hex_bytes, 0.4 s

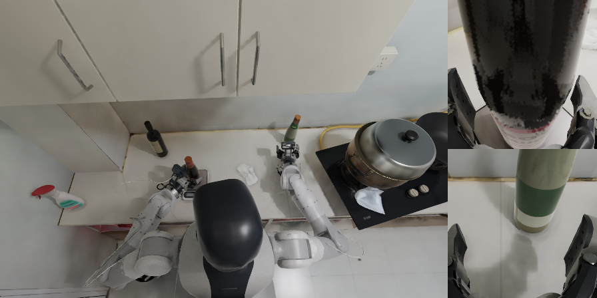R 327 1131 670, 8 23 97, 100 -7 -6, 103. L -176 1100 506, 61 16 78, 79 -1 -61, 101. Camera 1220, -2 86 50, 100 2 0

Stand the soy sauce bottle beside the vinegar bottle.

86533E64C9057AB5CF2D27BD7F867B80680280F2D4
